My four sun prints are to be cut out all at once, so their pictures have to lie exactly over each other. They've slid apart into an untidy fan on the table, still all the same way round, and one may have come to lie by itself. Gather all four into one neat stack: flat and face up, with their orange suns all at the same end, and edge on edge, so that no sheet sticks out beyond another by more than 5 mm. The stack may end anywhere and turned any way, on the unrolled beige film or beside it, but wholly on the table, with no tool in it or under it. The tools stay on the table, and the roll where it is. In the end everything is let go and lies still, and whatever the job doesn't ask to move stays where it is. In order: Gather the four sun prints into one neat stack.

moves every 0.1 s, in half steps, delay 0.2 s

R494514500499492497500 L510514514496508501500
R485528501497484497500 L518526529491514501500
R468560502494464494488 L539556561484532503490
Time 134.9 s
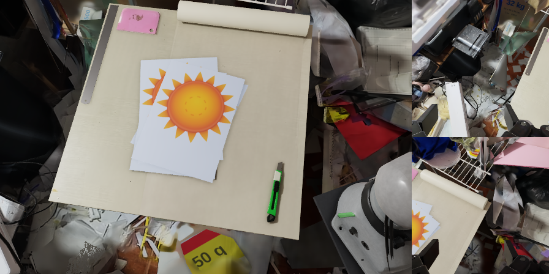C569 R575624372485589543595501531088e610574226 L367622299485588546594498534088e432574164

R454584506492448491488 L556580592477544505490
R441610512490432491481 L572604622469558505484
R434626514489424488490 L581620640463566505492
R431634513490418486481 L583626653460570506485
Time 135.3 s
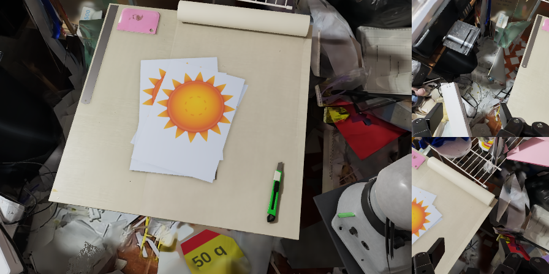C569 R571632371481591537589500546076e613572230 L372629305490590541598501521077e427568169

R431636513489416484490 L582630661458572507492
R428636508490416484481 L582630661458574507485
R429634504490418484490 L583630659458574507492
R426632495497424503482 L587628653460572506486
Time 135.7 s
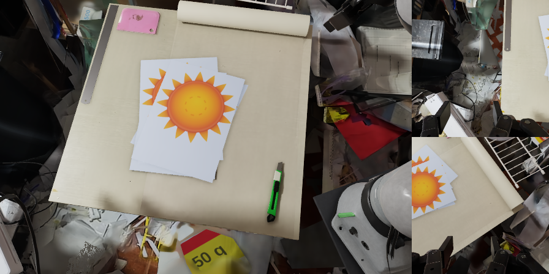C569 R560651370474594521564500577055e619563247 L385647323498597526599506486060e413553193

R424630488499430523491 L591628647463572503492
R420626476501436542485 L596624637487564487486
R419622465504442554492 L602622626510556470492
R416618454504444558486 L600612613529548455486
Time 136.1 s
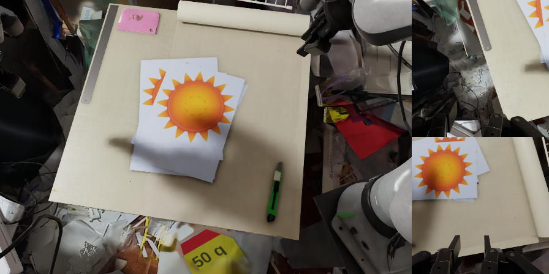C569 R548671367465593506530505595035e621555270 L399666342501600508587503451043e408548228

R440582466505460544492e555534642 L566576576528532465492
R431584459503460547495e572566660 L561566564531528464494
R448556473505472535500 L546540551526522473500
R431564465504466546492e579596644 L560546555532524466492
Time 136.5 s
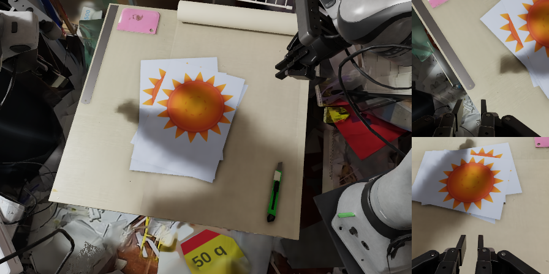C569 R538687361444582494503509600020e627557293 L413683356523596515574493433027e408553249

R444540479503474537492 L550540548528520473492
R428554470501468549494e581626634 L563554552532524466495
R440536483502478539500 L550546546528520473500
R433546478501476542494 L568560556533524464492
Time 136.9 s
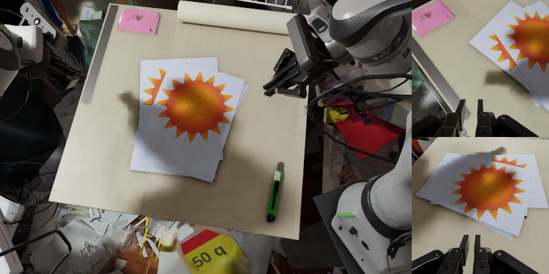C569 R532698353433572483484508598012e635567312 L423690362543587525564491424019e407557258

R449528490502484532494 L554544547526518471492
R444540486503478537500 L574558558534524461493
R449538488503480535500 L579562561537526457495
R452538486501480534500 L586566566541528452495
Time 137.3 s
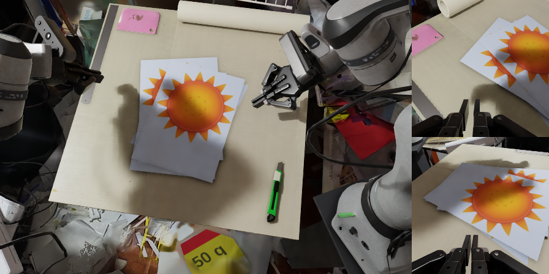C569 R526704349426562475473506596006e640578324 L430698367556577531556493417011e404563267

R460524493500486525500 L571560561535522459492
R472512501500492519500 L555548556528518465500
R481502506502494513500 L534526545520510477500
R489500507503496509500 L519506533513504485500
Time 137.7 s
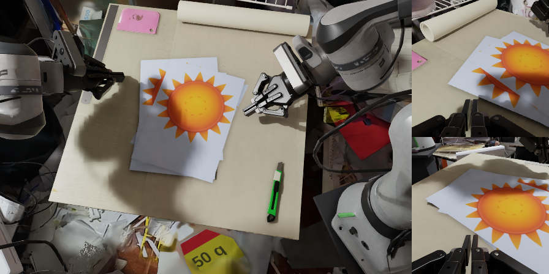C569 R520709346421553469465503594006e644590332 L443709373576557533542497409004e396575279

R494500506504496506500 L511492525509500492500
R496502505503496505500 L510484516506500496500
R496502505503496505500 L507482511506500496496
R497502503 L506486506504500495514
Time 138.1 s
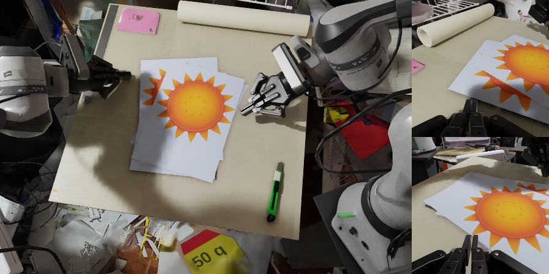C569 R519709347420551469464501593006e645593333 L444711376579552534540499408004e393581284

R497502503 L503488503
L500494500
L500496500501500498491
L500498500500500500486
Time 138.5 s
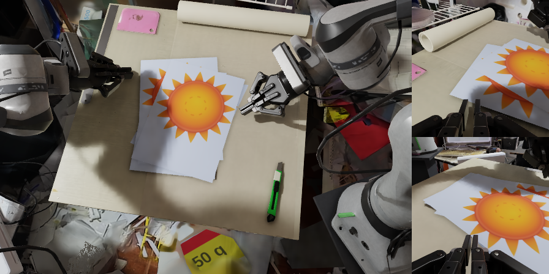C569 R519709347419550468463500593006e645594333 L445710377579550534540499408015e393581284

L503500499500500500489
hold
hold
hold
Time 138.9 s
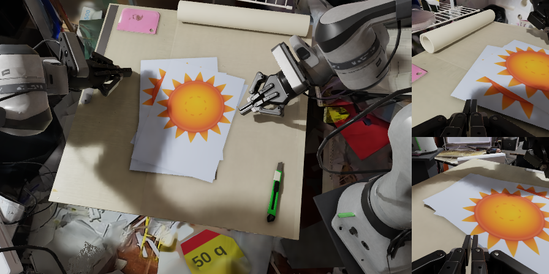C569 R519709347419549468463500593006e645594334 L445709377580550535540500408004e393582284

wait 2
R504514499 L501514498
R509528499 L501528498
R509538499 L501536498
R506538502 L502540501
R497530503 L500534506
R492524506 L498528512
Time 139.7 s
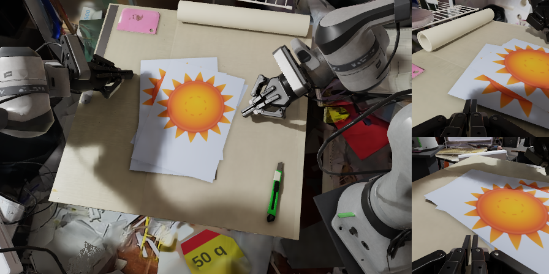C569 R521713347420550468463500593006e645595335 L446712376580549534540499408004e393583285

R489520507 L498524514
R491518508 L498522514
R488514511 L503518516
R482510515 L506516519
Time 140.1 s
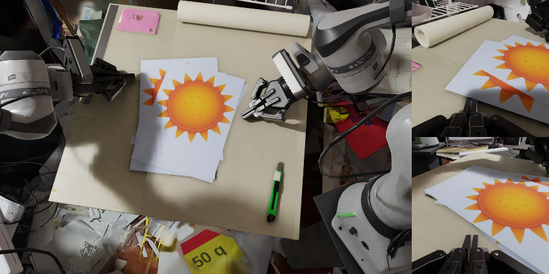C569 R521716347420550467462501592006e644597337 L446715376580549534540499408004e392585286

R482510517 L512512523
R481510521 L515512524
R479510520 L517512525
R478510522 L517512525
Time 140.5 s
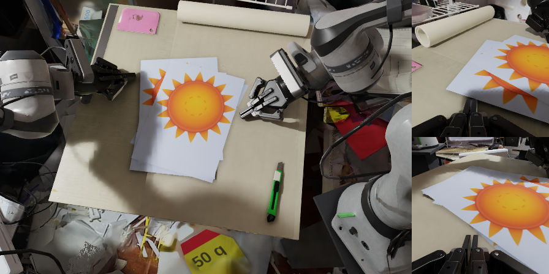C569 R519716348420549466461500592006e644599338 L447715377581548534540499408004e392586287

R477510524 L517512526
R479510527499506497500 L515512526
R479510527499506497500 L515514526496498505496
R479510527499508497500 L515514526496496505514
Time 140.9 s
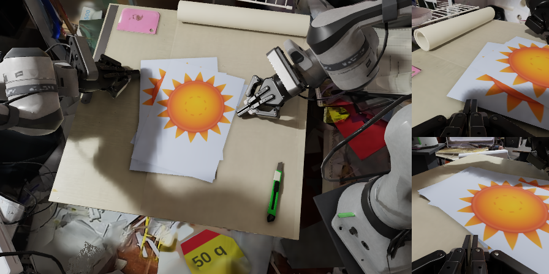C569 R517716349420549466460499592006e643600340 L449715380581548534539501408004e393588288

R479510527499508497500 L517514526494496504500
R478510529499508497500 L517512525495496503500
R476510528499508496500 L517512525495496503492
R476510530499508496500 L517512526495496503486
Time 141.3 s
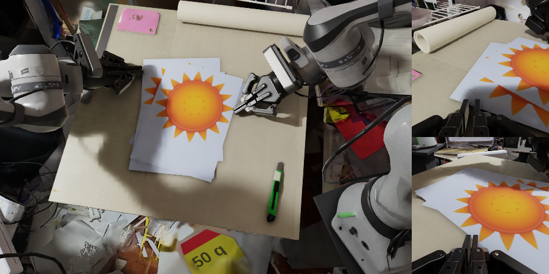C569 R515716351420549466460499592006e642601341 L451715382580548535539502408015e394589289

R476510530499508496500 L517512526493496502489
R500500500500500500500 L500500500500500500500
L500500500
L497500497
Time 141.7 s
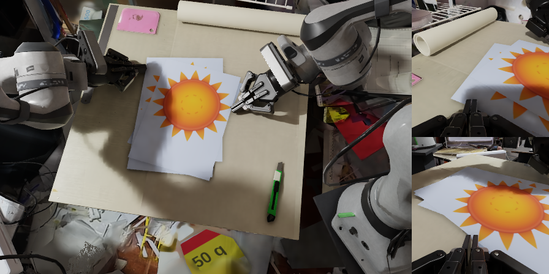C569 R514716352420549466460499592006e641601342 L454715384581548535539502408003e395590290

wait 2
R498502499499504497500 L503504499497498503496
R495506503499508497500 L504506499492498504514
R490506505499508497500 L510506503492498504500
R485506508499508497500 L511506504492498504500
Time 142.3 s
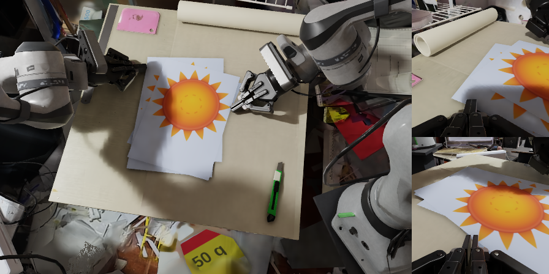C569 R514716352420549465460499592006e641601342 L454715384581548535539502408002e395590290

R480506510499508497500 L515506507492498504492
R477506513499508497500 L516506509494496504486
R472506514499508496500 L517508512494496504489
R469506517499508496500 L518508514494496504500
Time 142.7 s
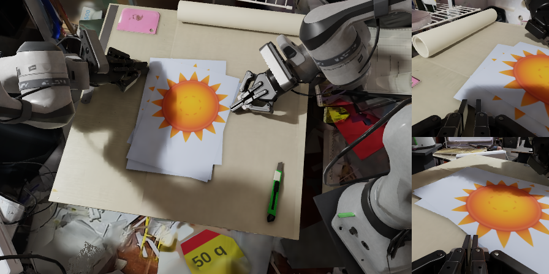C569 R513716352420549466460499592006e640602343 L455715384581548535539501408005e396590290

R468506521499508496500 L518508516494498504500
R467506523499508497500 L518510516494498504500
R472504520499508497500 L512510514492496504500
R477504518499508497500 L506510513492496504496
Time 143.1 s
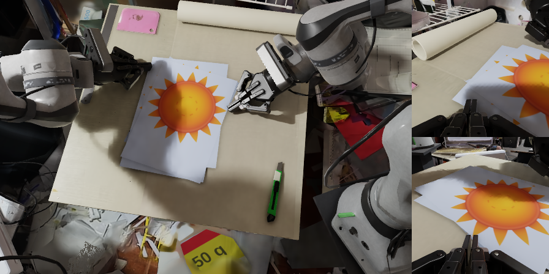C569 R511716353420549466460499592006e640602344 L457715385581548535539502408003e397590290

R484496518499508497500 L501502511495496503514
R488490517499508497500 L497496510495496503500
R491474520499508497500 L492482504495496503500
R495460522499508497500 L490468499495496503493
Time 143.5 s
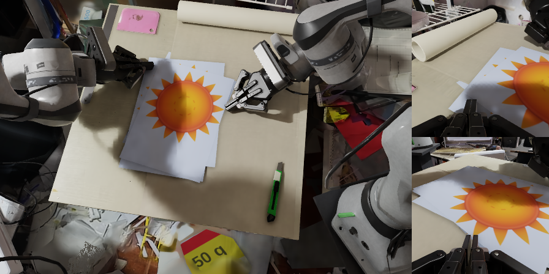C569 R510716353420549466460499592006e639602345 L458714385580548535539502408007e397590290

R500454532499506497507 L482460471495496503495
R508454539497504497507 L475456441493494502500
R511464550497500497520 L468466393493492502521
R512474561497496497515 L462476357495492503515
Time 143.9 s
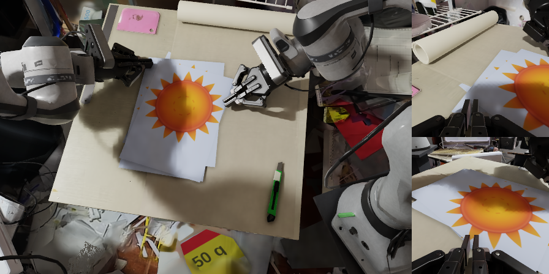C569 R509713356420549467461498592011e639601344 L458712385580548535539502408010e397588289

R507482570497494497527 L462482332497492503527
R504488573497492497517e474492515 L462484321497494503518
R499496573497490495530e470500522 L462480319499494502530
R498500571497490495522 L462478321499494502524
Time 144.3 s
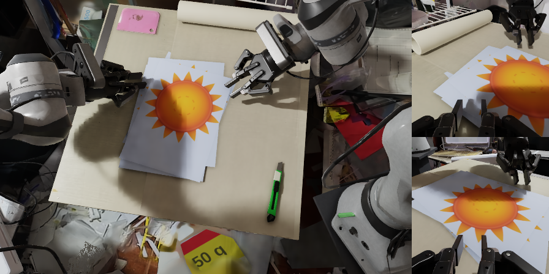C569 R511710365420549465459498591037e637598344 L452711366578549538544499410034e395578281

R495502572497490497527 L463476324501494503531
R495502574497490497518 L462476326501494503522e651418423
R492502569497492497525 L467470344503494503524e744444430
R490500549496494499518 L485466384505496504515e728462440
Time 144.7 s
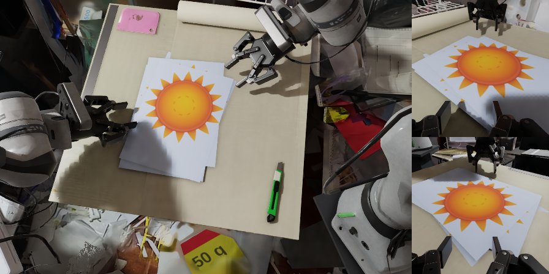C569 R513710374423550461454499589062e635598346 L447712345577550540547498412064e397570274

R488500544496496499508 L487458384508496502508e738480435
R486498536496496501504 L487454399510496501500e711488434
R487498534 L485452411510496501500e686498434
R486498525 L486458434510496501500e642500445
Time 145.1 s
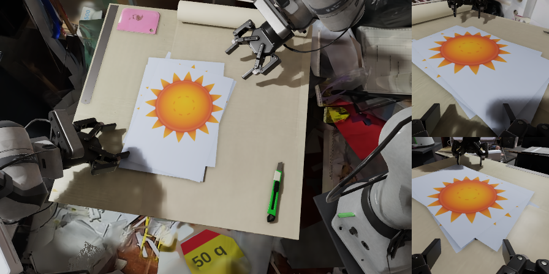C569 R514710381425551458451499587084e631599348 L444714329576552540548496413084e416567271

R486498518 L490470459508498501500e602504460
R484496511 L496482480
R485494508 L498494493
R485494508 L496498501
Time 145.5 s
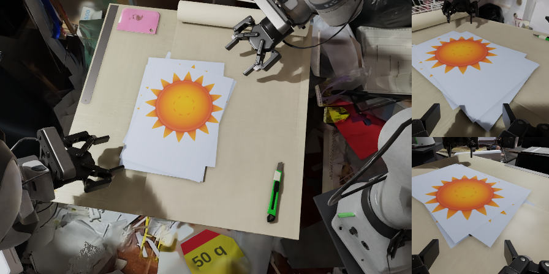C569 R514711383425550457450499586088e630601350 L443709320575550544550500414084e434566265

R487494508 L496498501
R487494506
R490494505
R493496502 L503502497
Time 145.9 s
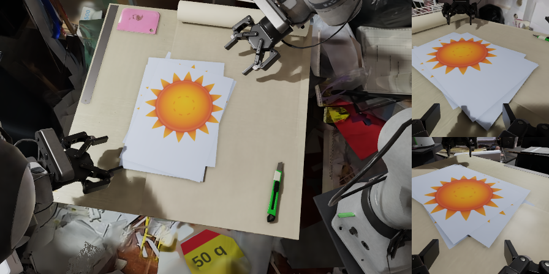C569 R513711384425550456450500587088e630601350 L442708320575549544551501414084e436566264

R497496501 L503504497
R500496500
hold
hold
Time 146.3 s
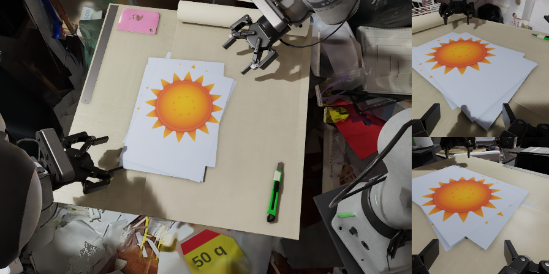C569 R512711384425550456450501587088e629602351 L443709320575550543550501413084e438567264

hold
hold
hold
hold
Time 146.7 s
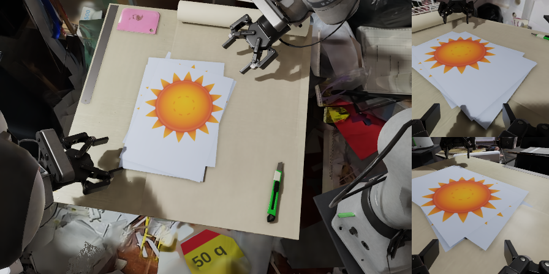C569 R512710384425550456450501587088e629602351 L443709320575550543550501413084e438567264

hold
hold
hold
hold
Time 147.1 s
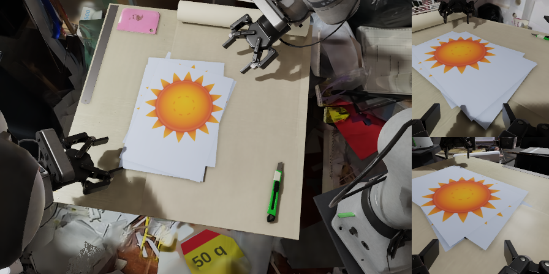C569 R512710385425550456450501587088e629602351 L443709320575550543550500413084e438567264

hold
hold
hold
hold
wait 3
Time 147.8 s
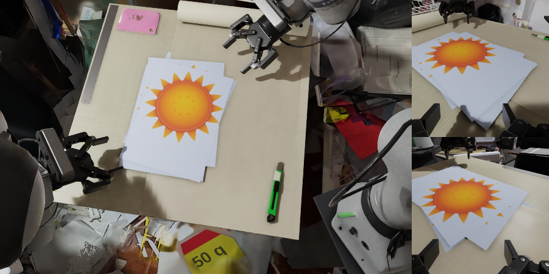C569 R512710384425549456450501587088e630602351 L443709320575550543550500413084e438567264

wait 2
R503514497 L491514501
R508524494 L483526501500498500500
R509526492 L481530500
R511532493502498501500 L477538499
R510532495 L477540499
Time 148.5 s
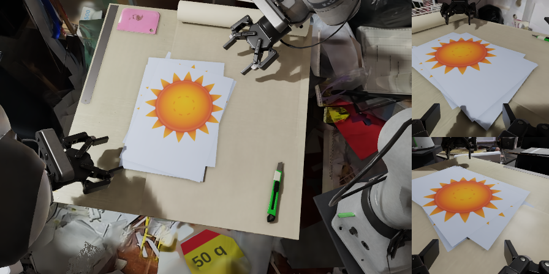C569 R512711383425549456450501586088e630602350 L442709320575549544550500414084e439569266

R509532497 L479538499e560566530
R507530498 L481534500e562566524
R504528501 L487530500
R501526503 L494528500
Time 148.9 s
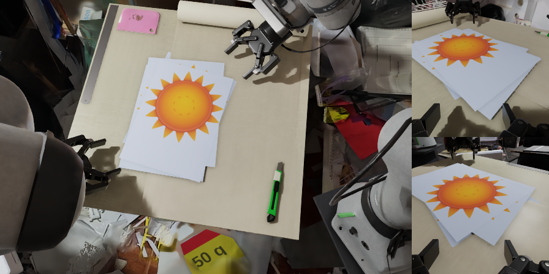C569 R514714382425549455449502586088e631604351 L439713320575548545552500414084e445576270

R499526504 L499524502e563554500
R498526506 L502520501e567556495
R496528507 L503522499
R496530507 L501526496
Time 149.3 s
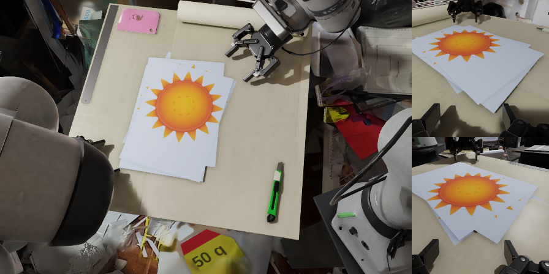C569 R514716381425548455449502586088e631605351 L439716321575548545552500414084e451582272

R496526507 L499520497e553548492
R497524510 L496512499e540538492
R497522510 L497510497
R499520510505500497500 L497510497
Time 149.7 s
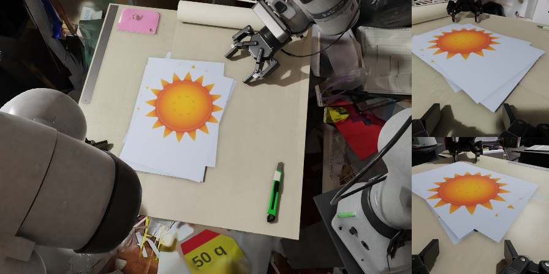C569 R514717380425548455449502586088e631606351 L440718321575548545551500414084e456586271

R499520510505500497500 L495510496
R499520510505500497500 L495510496
R498518508 L496510494
R498512508 L496510494
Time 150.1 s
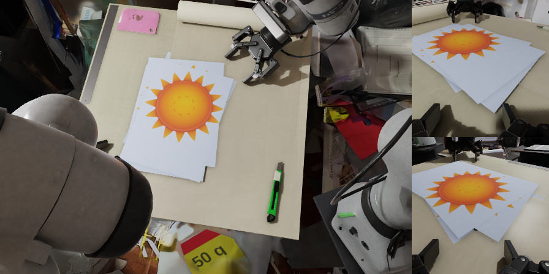C569 R514718381425549455449501586088e631607351 L440718321575548544551500414084e459589271

R498508508 L496510494
R501508504 L496510494
R503508505 L496510494
R503508503 L496510494
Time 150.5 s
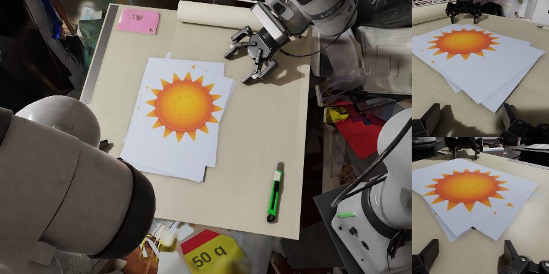C569 R513718381425549455449500586088e630607352 L440718321575548544551500414084e459589271

R503508503 L496510494
R497508501 L503510499
R490508497 L508510502
R487508494 L513510506e542526476
R482508490 L516510507e550532470
R480508489 L519514506
R481506487 L520514504
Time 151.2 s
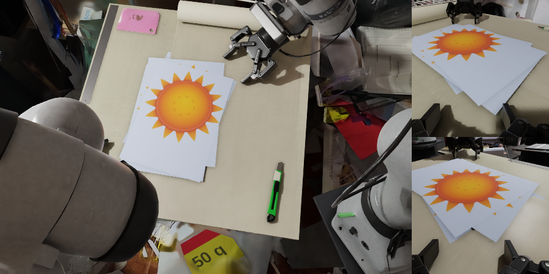C569 R512718381425549455448500586088e630607352 L440717322575548545551500414084e461590270

R482508486 L516518503e544538474
R482510484 L515518505e544540474
R481506481 L516518503
R482506479 L516520503496502505500
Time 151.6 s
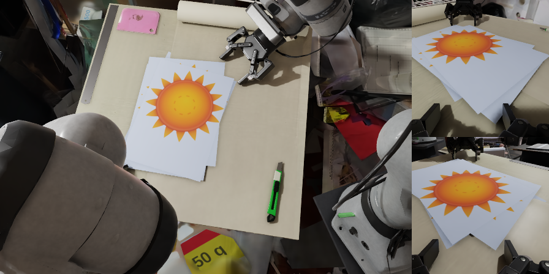C569 R510718380426550455448500585088e628607353 L444717324575548546552500414084e467594266

R480506479 L516522503496502505500e536534474
R480506477 L516518503496502505500e535532471
R480510477 L516520503496502505500
R480508477 L516524503496502505500
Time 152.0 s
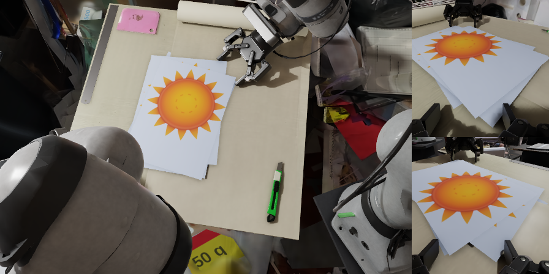C569 R508718379426550455448500585088e627607353 L446717325575548546552500414084e471597263

R485506480498504499495 L511526499
R491506482498504499495 L504530495e523536488
R496508486498504499491 L499530491496502505493e522540490
R502510488500504500494 L494532487496502505493
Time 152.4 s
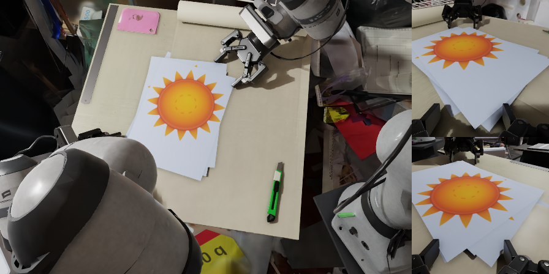C569 R506718378426550455448500585085e627607354 L448717326575548545552500414084e474600260

R504510489500502500490 L490532484496502505489
R508508490500502500494 L483528482496500507495e517534493
R511508491500502500490 L477528480496500507490e516536495
R512506489500502500494 L479526481496500507494
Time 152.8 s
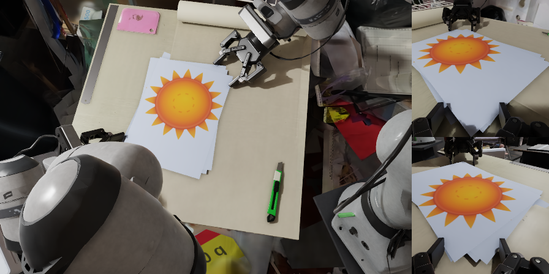C569 R506717378426550455448500586072e627606354 L448717326576547546551500414071e476602259

R514506490500502500489 L478526478495500509490
R514508490500502500494 L480528479495500509494
R516508490500502500490 L478528478495500509490
R516508489501500498494 L480528479495502509494e512528495
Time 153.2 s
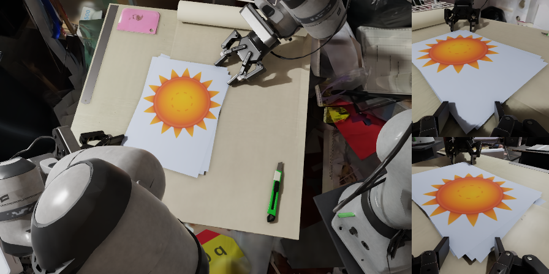C569 R507717379425549455449500586060e627606353 L447717326576546546552500414060e477604259

R516508489501500498490 L478528476495502509490e512530495
R516508489501500498494 L480530477495502509494
R518508489501500498490 L480530477495500509490
R518510489501500498494 L480530479495500509495
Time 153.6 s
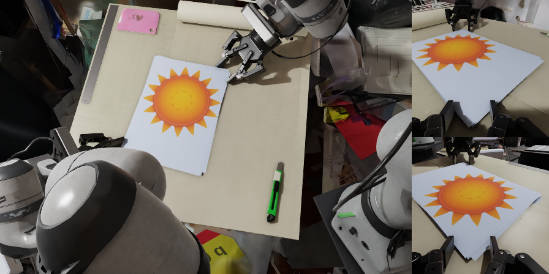C569 R507717379425549456449500586049e628606353 L446716325576546545551500414048e477605258

R519510487501500498491 L480530479495500509491
R517510487501500498495 L480532479495500509495
R519510487501500498490 L480532479495500509491
R520506485501500498494e515500492 L482530479495500509495e509524497
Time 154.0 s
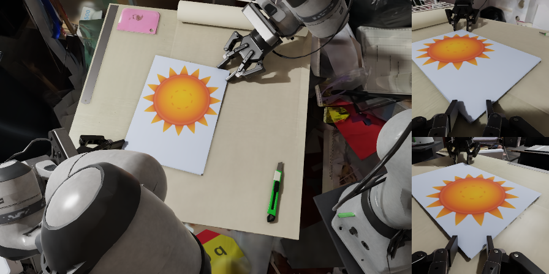C569 R508717379425549456449500586039e628606353 L445716324576546546551500414038e478607258

R520508485501500498490 L482530479495500509490e509524497
R516508482501498498495 L485530480495502509494
R516508482501498498491 L485532480495502509491
R511510478499498497495 L490532484496502507500
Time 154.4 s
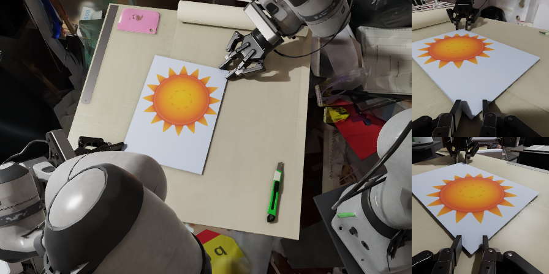C569 R509716380425549456450500586030e629606353 L444716324576547546552500414029e478607258

R511510478499498497491 L490532484494502506491
R508510475499498497495 L494532487494502506495
R509510473499498497494 L494532487494502506495
R507508471 L496534492494502506500
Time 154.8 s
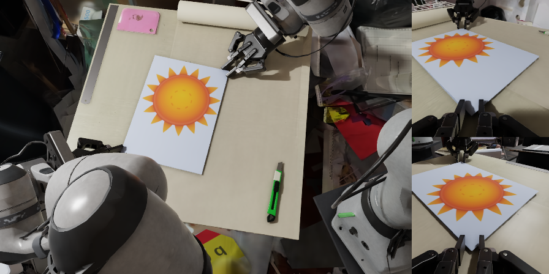C569 R509716380425550457450500587022e629606352 L443716323576547546552501414020e478608258

R506510468 L496534492494502506500
R507510466 L496534494494502506500
R507510466 L496534494494502506500
R507510466 L496532494494502506500
R507510466 L496532494494502506500
R507510466 L496532494494502506500
R500500500500500500500 L500500500500500500500
hold
R500498500
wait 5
R503498499 L499500502
L499500504
L500502506
R504498499 L499502508
R505498497 L499502510
R505498497 L498502512
R505498497 L498502512
R506498496 L498502512
R506498496 L499502510
R504498495 L497502510
R504498495 L498502508
